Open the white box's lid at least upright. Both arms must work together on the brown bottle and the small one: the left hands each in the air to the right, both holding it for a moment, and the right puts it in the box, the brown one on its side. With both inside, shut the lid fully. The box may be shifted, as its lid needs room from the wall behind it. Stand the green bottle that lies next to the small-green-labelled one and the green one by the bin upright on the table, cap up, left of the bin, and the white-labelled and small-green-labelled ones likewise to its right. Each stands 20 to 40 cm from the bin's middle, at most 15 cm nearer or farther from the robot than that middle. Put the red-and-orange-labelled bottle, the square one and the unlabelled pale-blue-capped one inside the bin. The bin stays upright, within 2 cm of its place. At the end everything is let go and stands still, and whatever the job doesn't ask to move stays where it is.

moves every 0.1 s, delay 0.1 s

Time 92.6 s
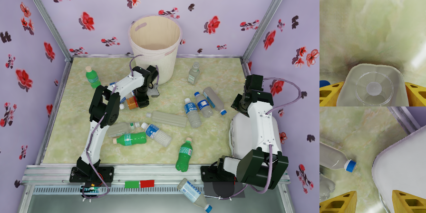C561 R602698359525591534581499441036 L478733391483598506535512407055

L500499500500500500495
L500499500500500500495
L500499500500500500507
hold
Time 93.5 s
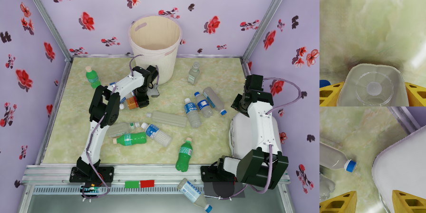C561 R602698359525591534581499441036 L478733390483598506535511407054

L503461487497500502490
L504456485
L505454482498500502490
L508450486501505500490
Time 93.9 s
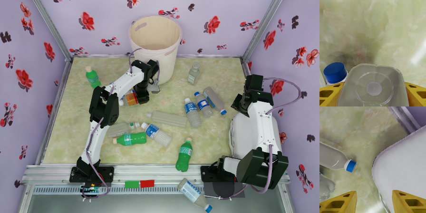C561 R602698359525591534581499441036 L479722390483598505534511407053

L509447492504508499490
L511433505515519496490
L513420516524529493490
L513404521534536493490
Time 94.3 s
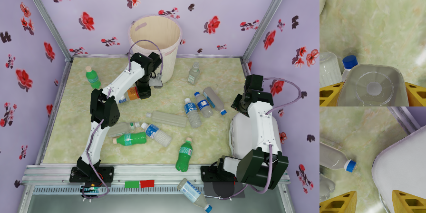C561 R602698359525591534581499441036 L483709391487598512526515405053

L515386529545540492490
L515376532553538494490
L514377532556535496490
L518382537557528496490
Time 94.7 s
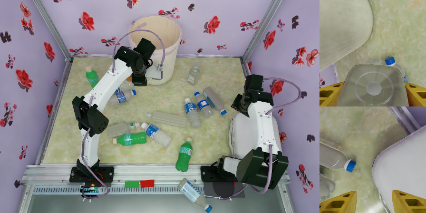C561 R602698359525591534581499441036 L485680396507588547494547412053

L521383540557523494490
L527394548552514484490
L532402552547509475490
L532425556533502462490
